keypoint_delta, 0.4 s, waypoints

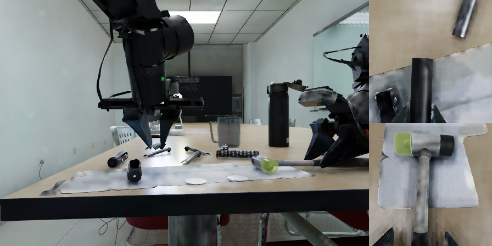R 248 76 439, -72 69 -7, -10 0 100, 42. L -52 43 428, 4 88 48, 99 1 -10, 17. Camera 97, 0 2 100, 100 1 0

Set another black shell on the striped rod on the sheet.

R500504501500498494500499503 L513496481451499506486499493
